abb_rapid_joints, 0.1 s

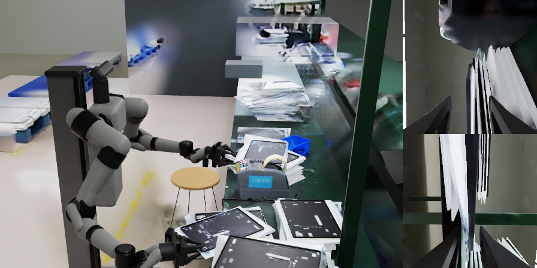R joints 30 24 49 -104 -57 -57 1, 426 -420 13, 97 25 -3, 3 0 100, 22. L joints 14 47 -7 -130 -56 -5 -2, 545 130 93, 87 -49 0, 0 0 -100, 38. Torso joints 473. Base. Camera 471 -1674 861, -3 94 -34, 100 4 0
T_ROB_R: MoveAbsJ [30.0,24.0,48.8,-103.8,-57.1,-56.9,1.2], vmax, fine, tool0;
T_ROB_R: g_MoveTo 21.5;
T_ROB_L: MoveAbsJ [14.2,46.7,-7.1,-130.2,-56.4,-4.9,-2.3], vmax, fine, tool0;
T_ROB_L: g_MoveTo 38.5;
Set_torso [472.6];
Set_base [0.0,0.0,0.0];

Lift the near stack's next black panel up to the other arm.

T_ROB_R: MoveAbsJ [29.8,23.9,48.8,-104.0,-57.2,-56.9,1.1], vmax, fine, tool0;
T_ROB_R: g_MoveTo 21.3;
T_ROB_L: MoveAbsJ [15.0,47.1,-6.2,-130.7,-56.2,-4.9,-2.2], vmax, fine, tool0;
T_ROB_L: g_MoveTo 39.6;
Set_base [-0.1,0.0,0.0];
